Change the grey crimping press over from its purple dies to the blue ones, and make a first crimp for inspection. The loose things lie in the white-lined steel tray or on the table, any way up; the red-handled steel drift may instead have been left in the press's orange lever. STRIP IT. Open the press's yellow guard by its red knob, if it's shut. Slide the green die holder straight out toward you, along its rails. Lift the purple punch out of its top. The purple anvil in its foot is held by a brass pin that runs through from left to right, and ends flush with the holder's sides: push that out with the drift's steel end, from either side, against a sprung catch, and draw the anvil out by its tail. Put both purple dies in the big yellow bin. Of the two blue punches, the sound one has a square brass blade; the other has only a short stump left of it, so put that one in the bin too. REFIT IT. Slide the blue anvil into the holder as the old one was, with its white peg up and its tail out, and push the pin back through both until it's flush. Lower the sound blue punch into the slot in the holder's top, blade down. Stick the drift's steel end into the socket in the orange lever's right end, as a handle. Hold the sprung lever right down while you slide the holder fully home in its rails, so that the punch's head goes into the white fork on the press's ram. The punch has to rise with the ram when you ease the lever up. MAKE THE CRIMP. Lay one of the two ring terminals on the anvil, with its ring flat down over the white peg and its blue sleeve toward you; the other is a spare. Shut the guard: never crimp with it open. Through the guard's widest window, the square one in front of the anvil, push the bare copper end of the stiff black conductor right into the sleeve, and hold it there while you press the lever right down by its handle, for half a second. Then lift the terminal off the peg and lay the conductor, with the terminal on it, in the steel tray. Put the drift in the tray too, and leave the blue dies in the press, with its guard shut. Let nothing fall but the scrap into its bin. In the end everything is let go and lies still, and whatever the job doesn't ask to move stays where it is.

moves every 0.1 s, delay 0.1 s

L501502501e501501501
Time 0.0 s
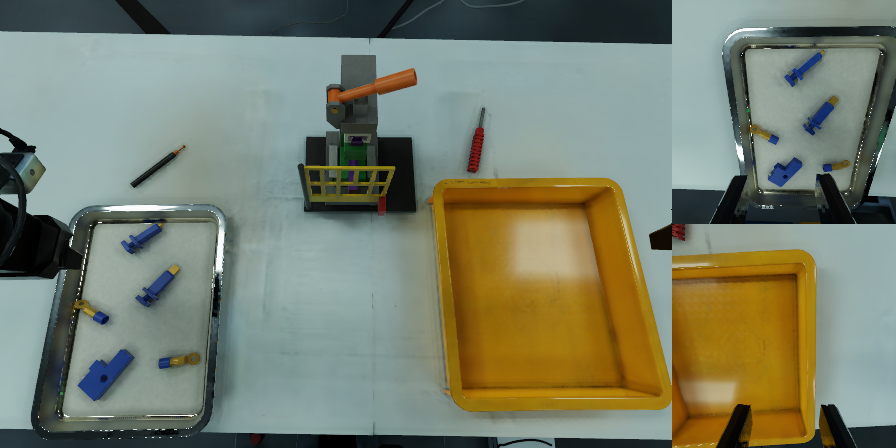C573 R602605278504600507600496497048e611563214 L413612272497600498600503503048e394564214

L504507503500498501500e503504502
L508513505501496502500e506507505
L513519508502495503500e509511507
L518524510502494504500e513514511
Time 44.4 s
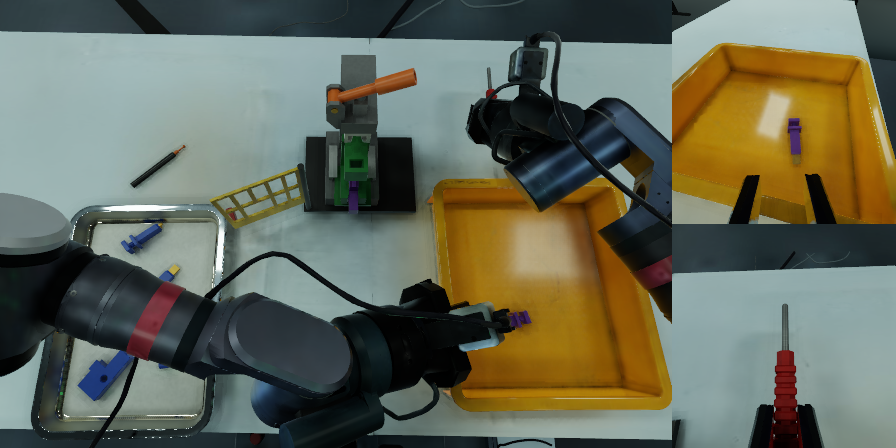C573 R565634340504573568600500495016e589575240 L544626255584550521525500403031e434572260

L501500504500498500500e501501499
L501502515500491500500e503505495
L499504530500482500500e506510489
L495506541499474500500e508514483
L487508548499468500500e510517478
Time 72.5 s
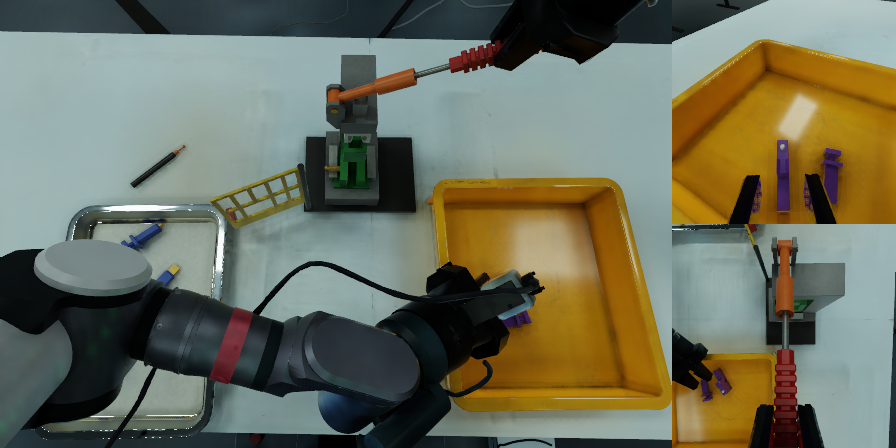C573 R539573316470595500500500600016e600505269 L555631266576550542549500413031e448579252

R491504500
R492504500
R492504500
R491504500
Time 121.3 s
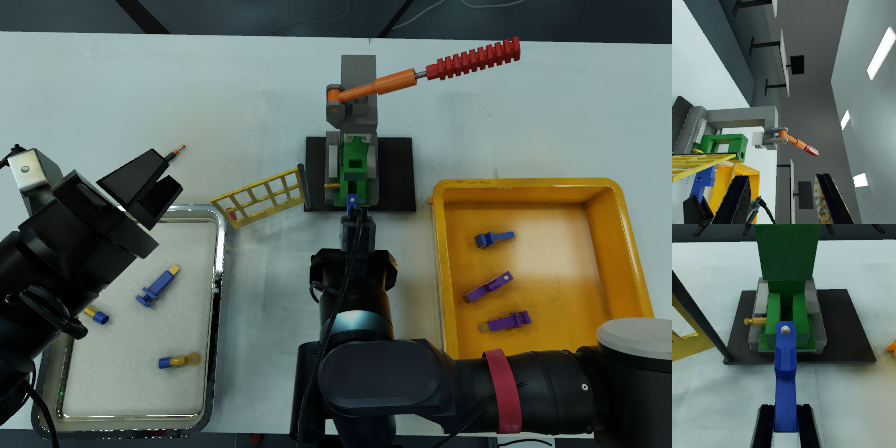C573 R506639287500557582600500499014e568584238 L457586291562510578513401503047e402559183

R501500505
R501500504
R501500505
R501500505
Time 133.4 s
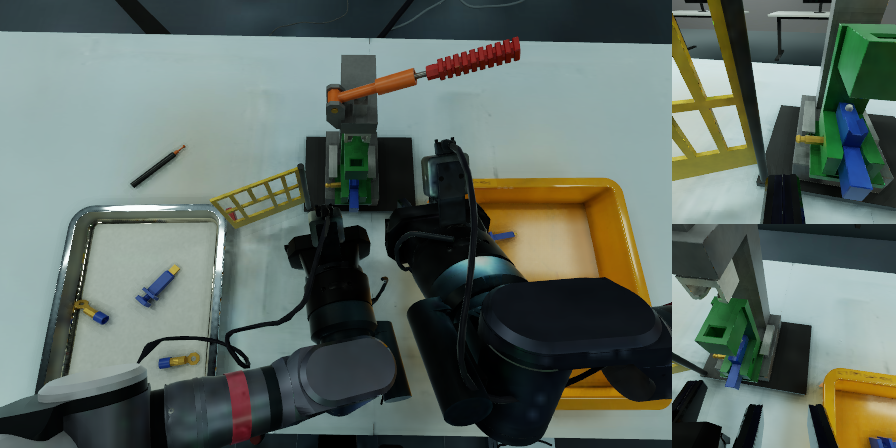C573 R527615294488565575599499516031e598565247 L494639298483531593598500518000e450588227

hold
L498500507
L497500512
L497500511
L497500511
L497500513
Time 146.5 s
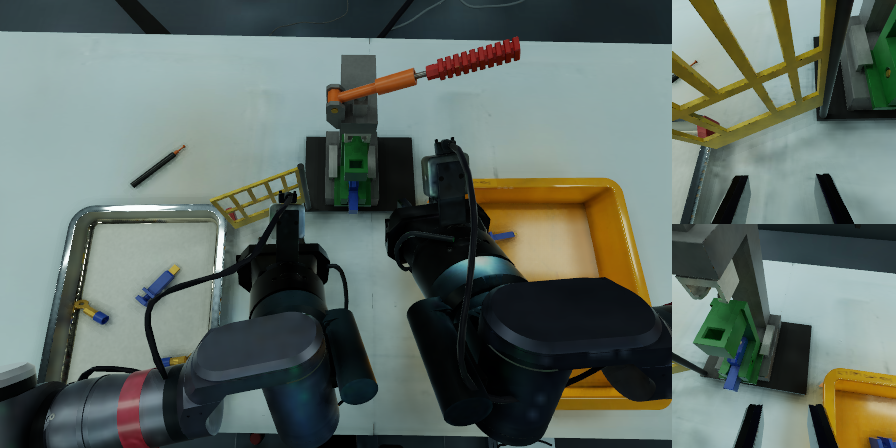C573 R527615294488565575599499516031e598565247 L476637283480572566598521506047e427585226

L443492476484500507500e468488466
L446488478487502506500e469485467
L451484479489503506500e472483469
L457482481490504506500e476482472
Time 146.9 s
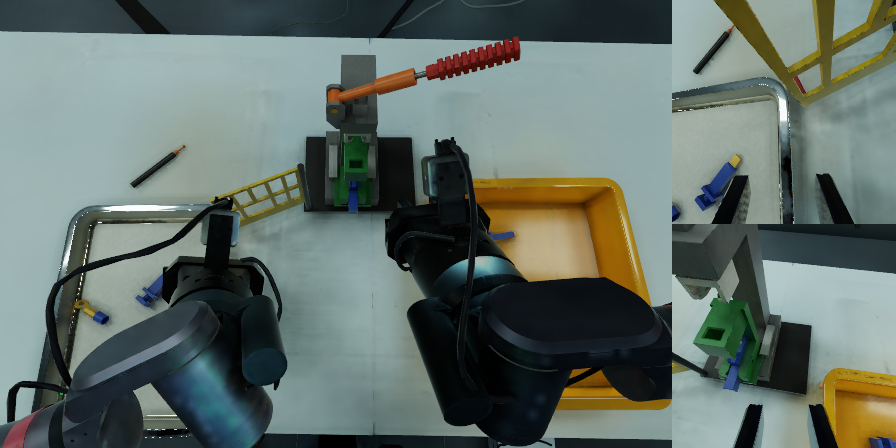C573 R527615294488565575599499516031e598565247 L454633274474582550595531498047e414580213

L464481484492505505500e479483476
L471483487495505504500e482484481
L479487490496504503500e487487486
L488492494497503502500e493492492
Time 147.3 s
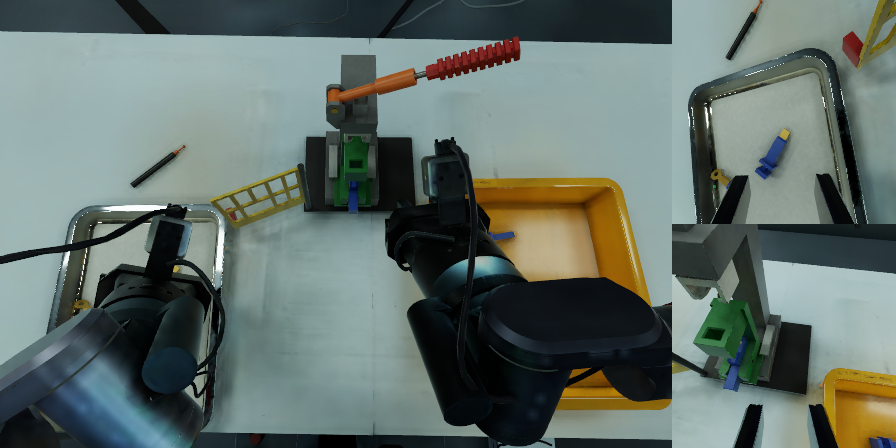C573 R527615294488565575599499516031e598565247 L441626268471585544592537487047e406574204

L495496498e497497497
hold
hold
hold
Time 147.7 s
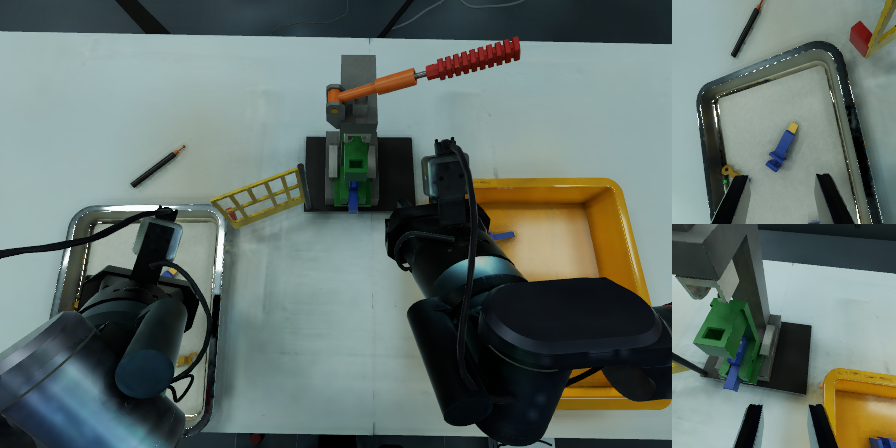C573 R527615294488565575599499516031e598565247 L439624267471586543591538485047e405572203

hold
L500502500e500500501
L502506500497503500500e498499504
L503512500494507500500e495498510
L503517502492509500500e492497516
L501520501489511500500e490496520
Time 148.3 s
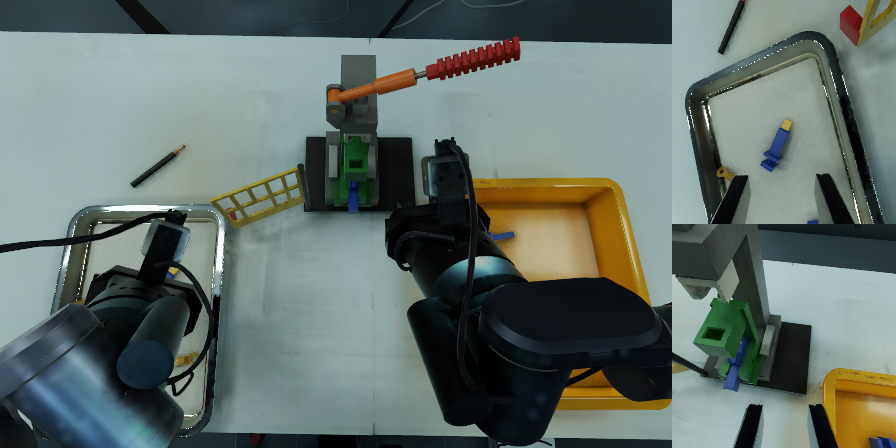C573 R527615294488565575599499516031e598565247 L440628267474588539590537477047e403572205

L500522501487512500500e489494523
L497521502487512500500e489492526
L494520503486512499500e488490528
L491518503485510499500e488488528
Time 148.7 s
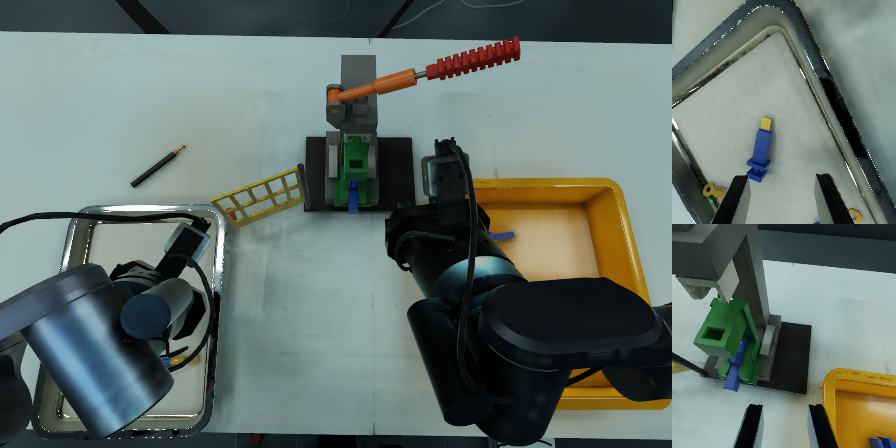C573 R527615294488565575599499516031e598565247 L440637266481595525585529455047e399569214

L488514505486508499500e489487528
L488509507488506498500e490485527
L487505507488504497500e490484525
L488501509489503497500e492484523
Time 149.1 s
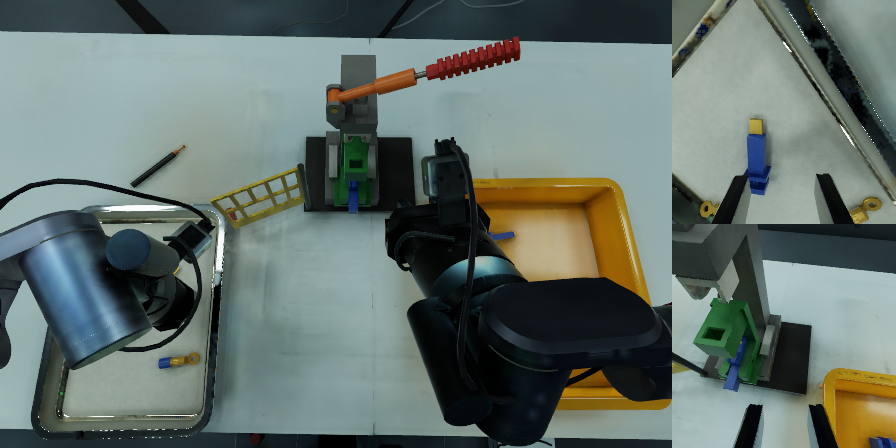C573 R527615294488565575599499516031e598565247 L436642266486599506580515441047e395564225

L489498511492501496500e493485521
L491496512494500496500e494486517
L492496511495499497500e496488514
L495496510497499498500e497491511
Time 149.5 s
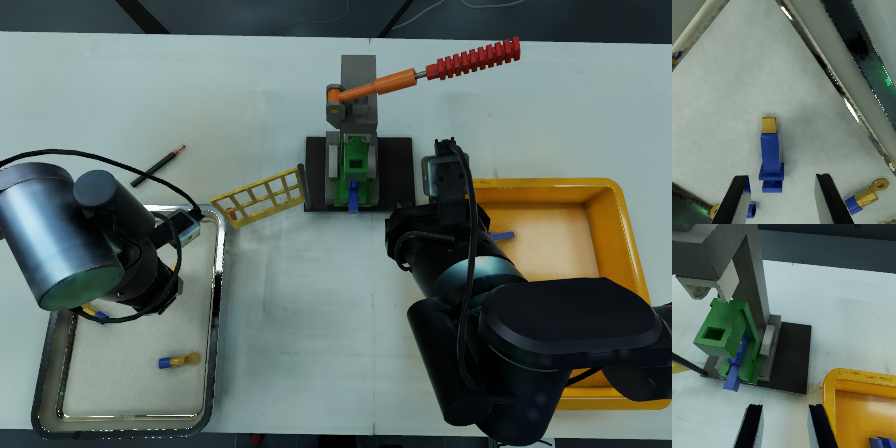C573 R527615294488565575599499516031e598565247 L432641269492599494579503439047e392558232

L497497506498499499500e498494507
L499499503e499498503
hold
hold
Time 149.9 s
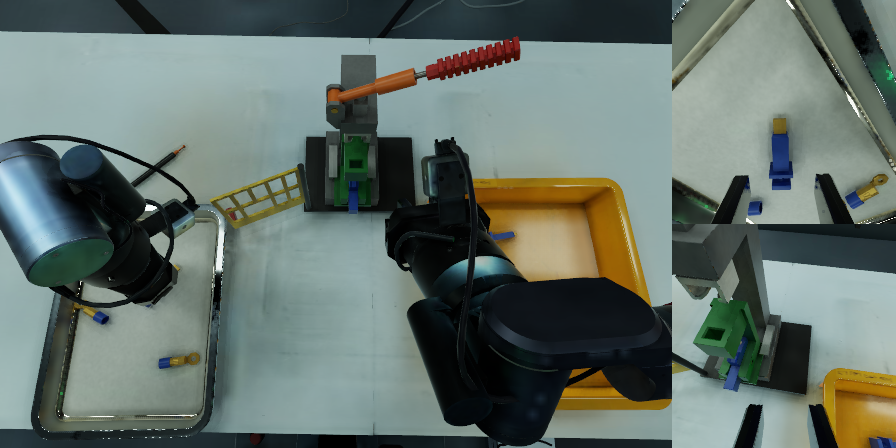C573 R527615294488565575599499516031e598565247 L431640271493599491580500440047e391556235

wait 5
L501500500e500500499
L503500500501498499500e500501498
L504500500501494499500e500502496
L506501499501491498500e501504495
L508501499501488498500e502506494
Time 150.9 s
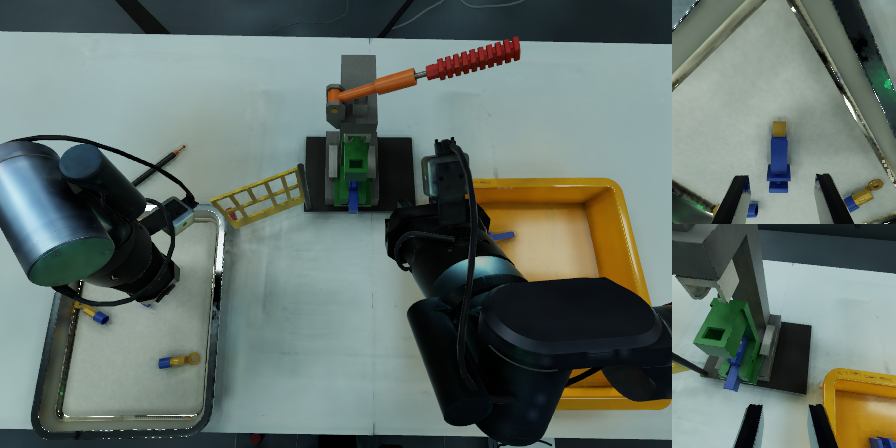C573 R527615294488565575599499516031e598565247 L432640272495599491583500444047e392557234

L510501499502486497500e502507492
L511500500502483497500e503508491
L511500500502481497500e504509490
L511500500502479497500e504510489
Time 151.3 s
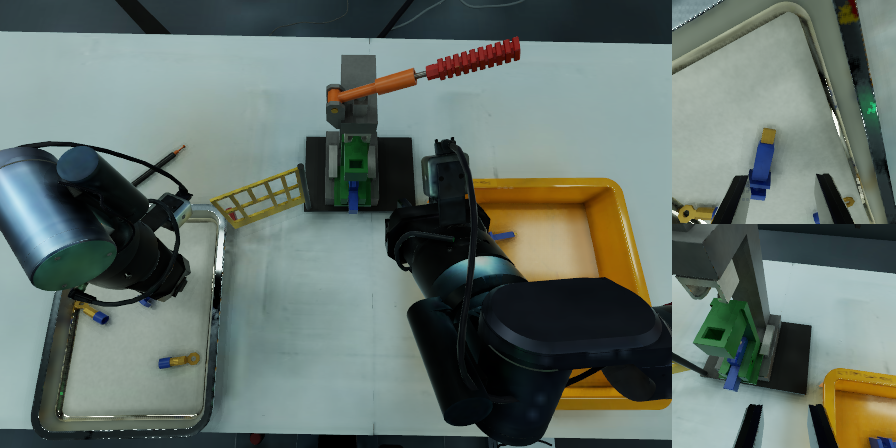C573 R527615294488565575599499516031e598565247 L436641272500600493593497464047e393560231

L511500499501476496500e505510487
L511500499500474496500e505511486
L510500500500472496500e506511485
L509499500500471496500e506510483
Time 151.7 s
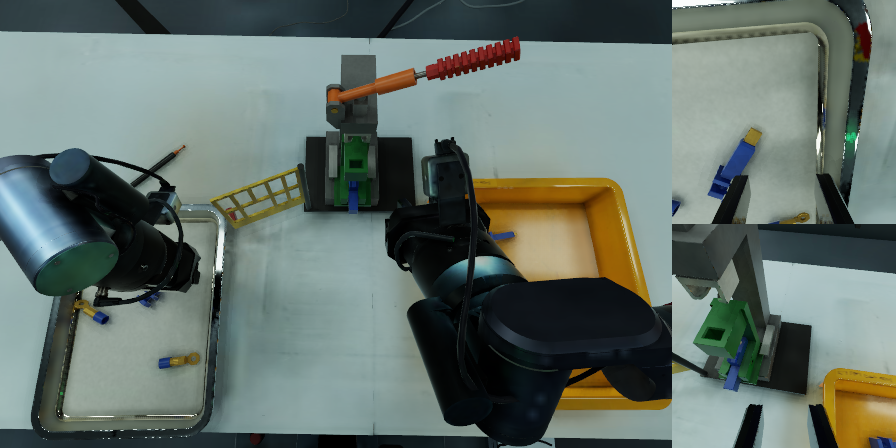C573 R527615294488565575599499516031e598565247 L440641272507600496600493500047e395564227

L507499499500469496500e506510482
L506499499500468496500e507510480
L504499499499467495500e508509480
L502498500498466495500e508509479
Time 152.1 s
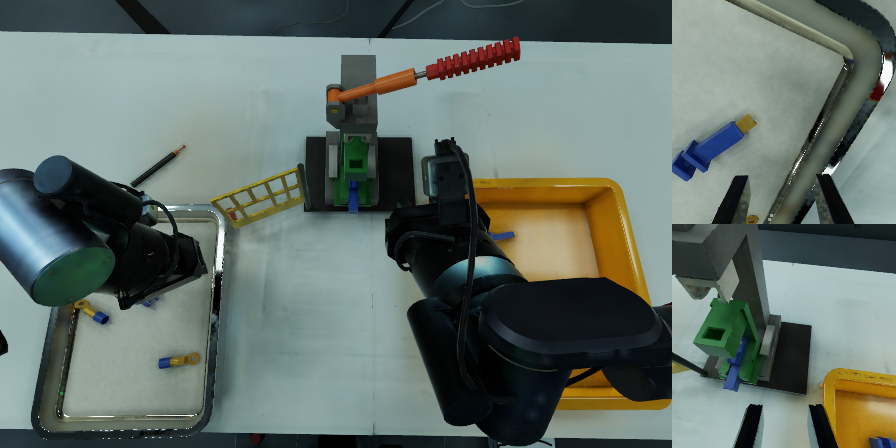C573 R527615294488565575599499516031e598565247 L443641272514599500589487544047e398568220

L499498499498465496500e509508479
L496499498497465496500e509507478
L494499497497464496500e509506478
L492499497497464496500e510505478
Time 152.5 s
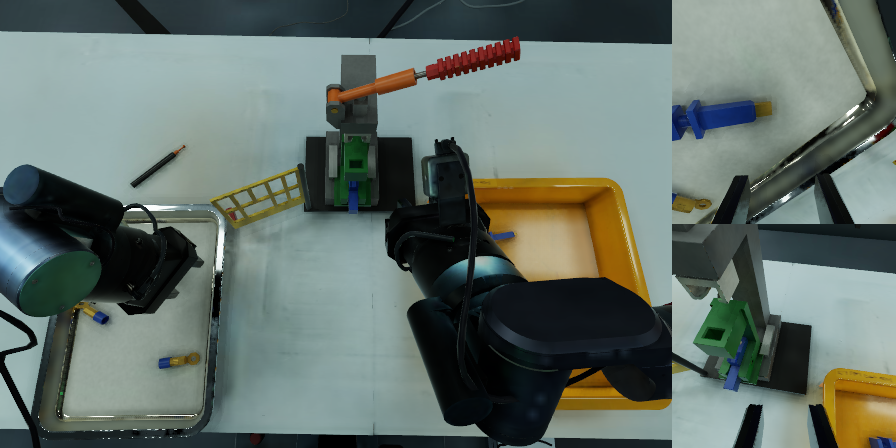C573 R527615294488565575599499516031e598565247 L443640272519598505554485583047e401571212

L490499496497465496500e510505478
L487500496496465497500e510504478
L486500494496466497500e510503479
L485500493496467497500e510502479
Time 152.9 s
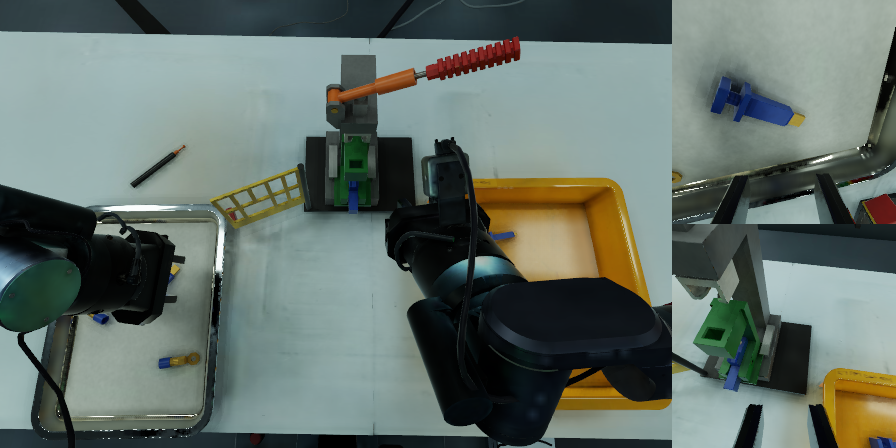C573 R527615294488565575599499516031e598565247 L439640270520597510505488599047e405573203

L484500492497468498500e510501479
L483500492497469498500e510500481
L483500491497471498500e509500482
L483500491497473499500e509499484
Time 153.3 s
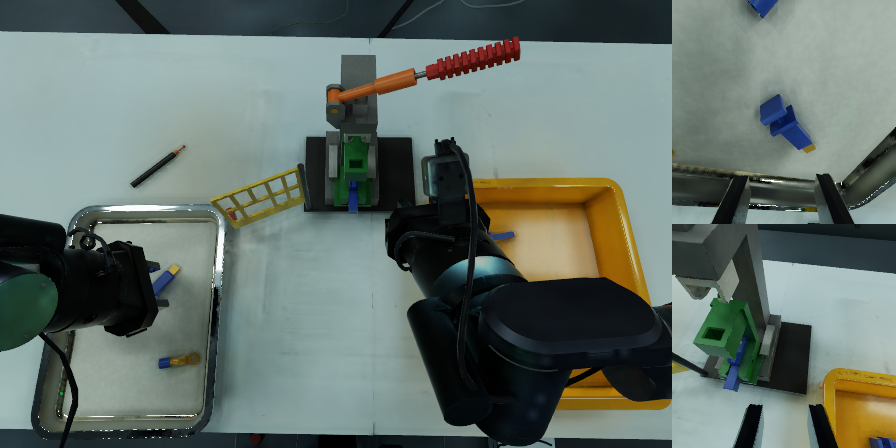C573 R527615294488565575599499516031e598565247 L432640267518597514460494591047e409573196

L485499491497476499500e508499485
L486499491498479499500e507499487
L486500491498481499500e507498488
L488500492498484499500e506499490
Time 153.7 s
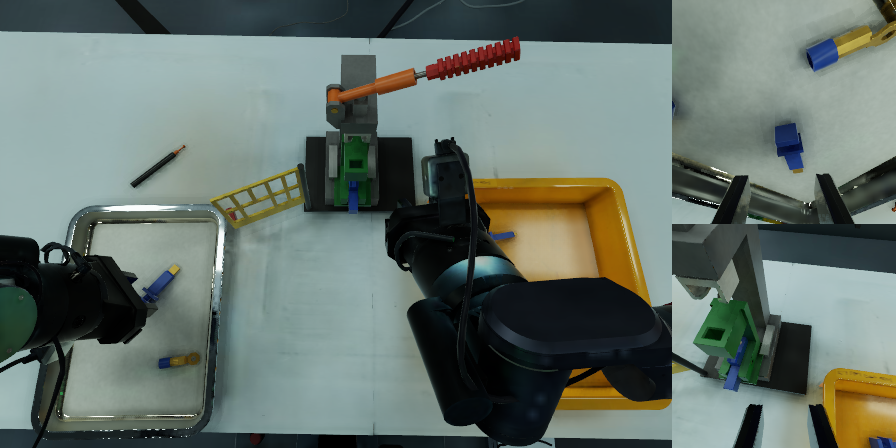C573 R527615294488565575599499516031e598565247 L427640264515598516432498573047e412573190

L490499494499487500500e505499492
L492499495499491500500e503499494
L495500496499495500500e502499496
L497500498e501499498
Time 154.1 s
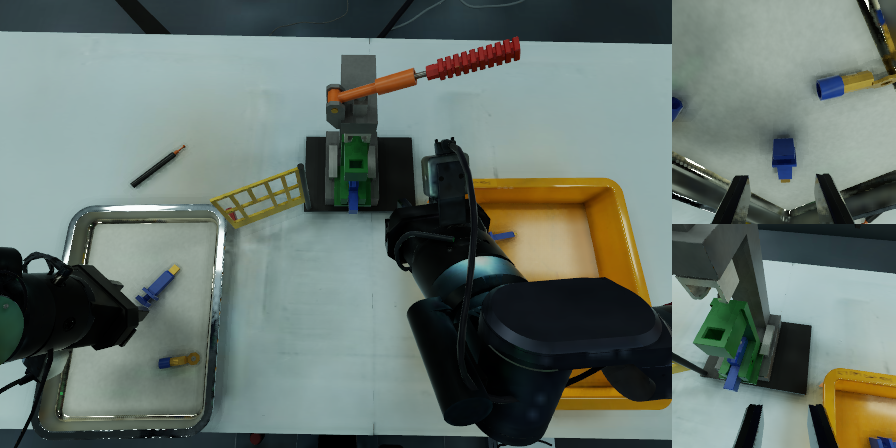C573 R527615294488565575599499516031e598565247 L424640262513598517421500561047e414573188

L498500498
L498500499
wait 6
L500506500500499500484
L501512501500500500484
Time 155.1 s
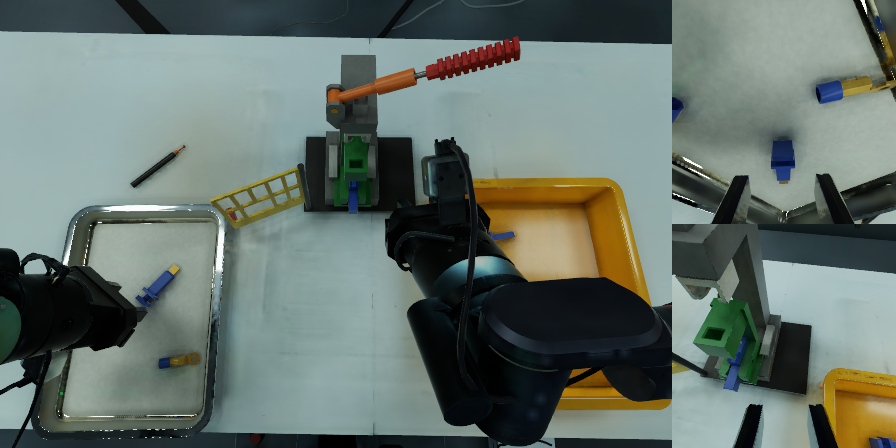C573 R527615294488565575599499516031e598565247 L423640262513598517420500560044e414573187

L503511502501500500491
L503510504
L503512503
L503510503
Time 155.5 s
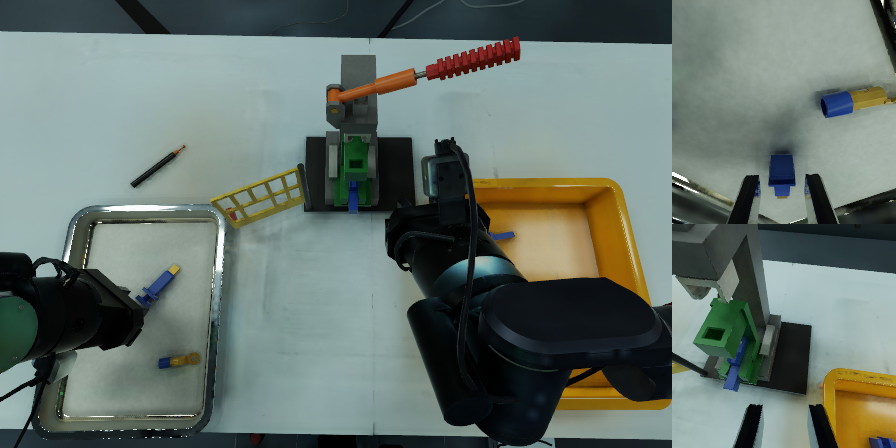C573 R527615294488565575599499516031e598565247 L423645262512598517419500559032e416574188

L503510503
L503511504
L503510503
L503508503
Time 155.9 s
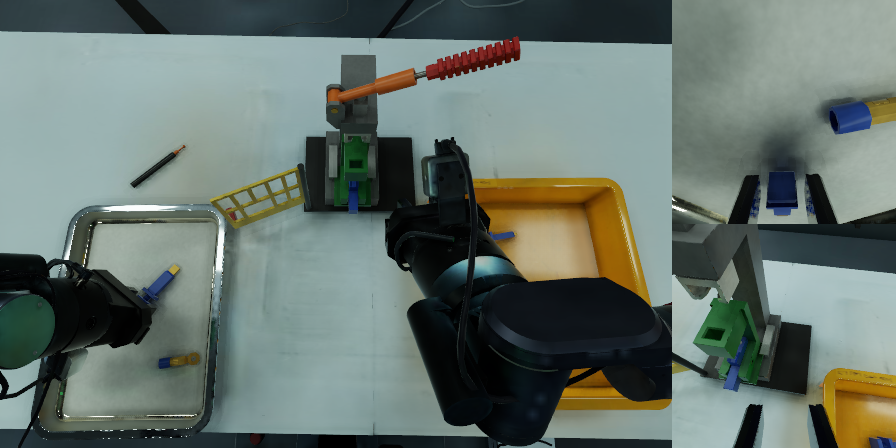C573 R527615294488565575599499516031e598565247 L423649263512598517419500559032e417575189

L502504502500501500468
L502501502500501500468
L501500502501501500480
L501500502501501500481
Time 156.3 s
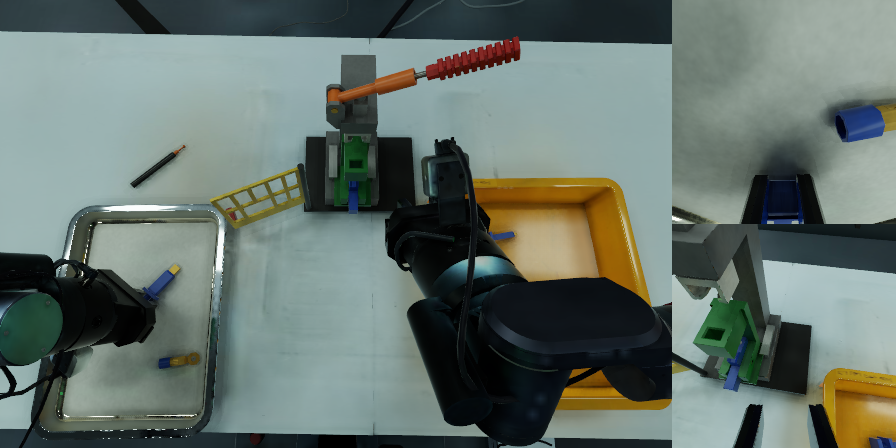C573 R527615294488565575599499516031e598565247 L424651263512598517420500559019e417576189

L501500501500501500481
L501494500
L501488501
L500488502
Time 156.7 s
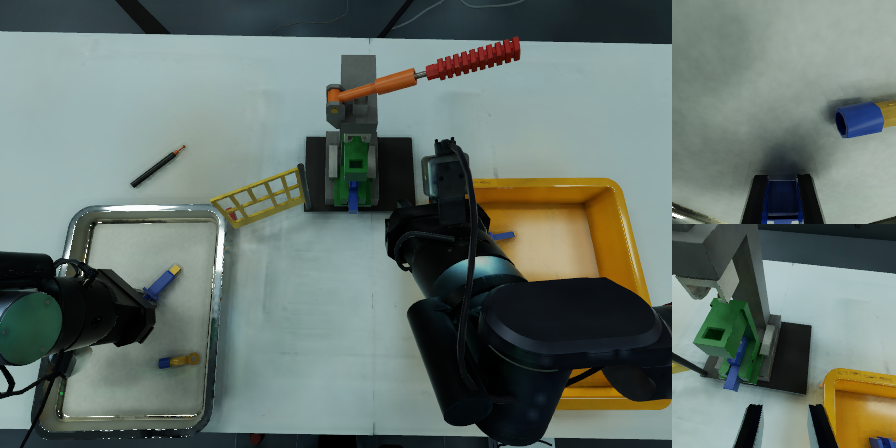C573 R527615294488565575599499516031e598565247 L424650263513598516420500560019e417576189

L499488501
L499486500
L499489501
L498489501
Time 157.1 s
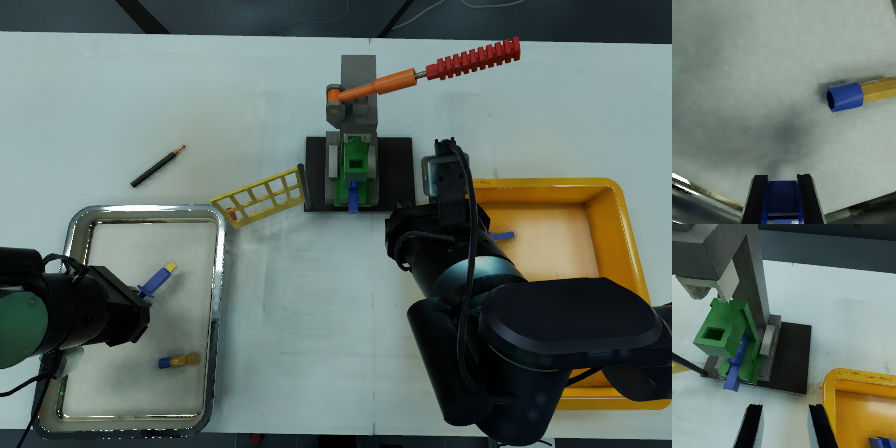C573 R527615294488565575599499516031e598565247 L424645263513598517420500560019e416575189

L499486501
L499488501
L499489501
L499486500
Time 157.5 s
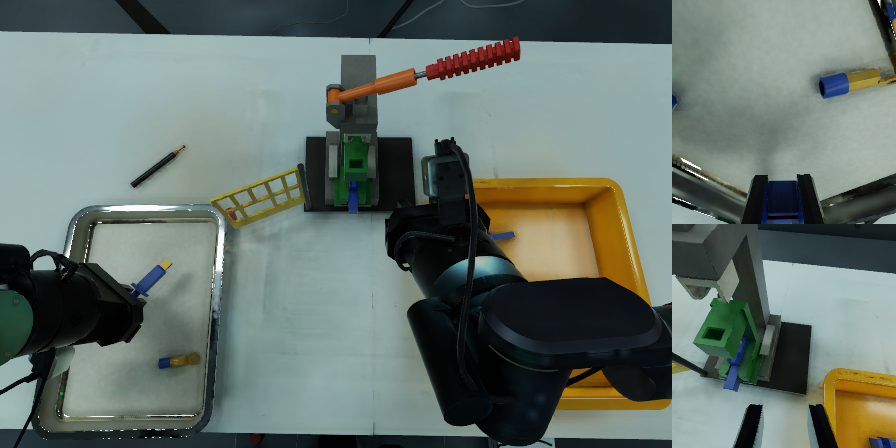C573 R527615294488565575599499516031e598565247 L424640263513598517420500560019e415574189

L499488501
L499495501
hold
hold
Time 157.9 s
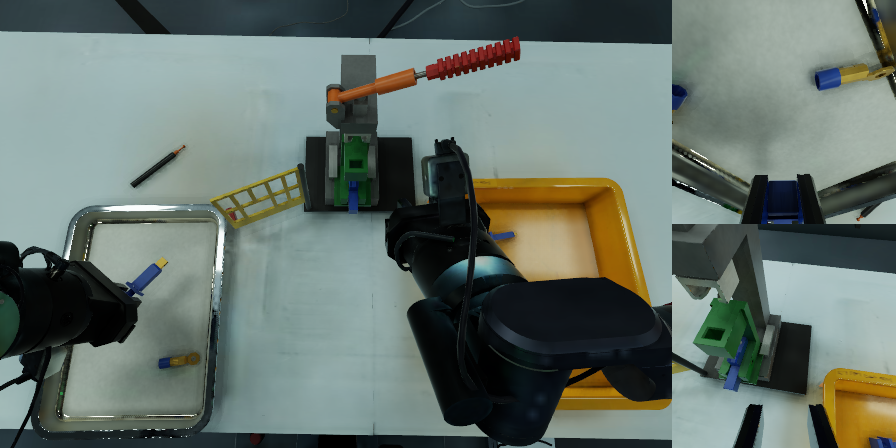C573 R527615294488565575599499516031e599565247 L424637263513598517420500560019e414573189

hold
R503502500e503498498
R512504501497498499500e512493493
R523507501495496498500e524486486
R530505501494495499500e531479481
R533503499494493499500e533473478
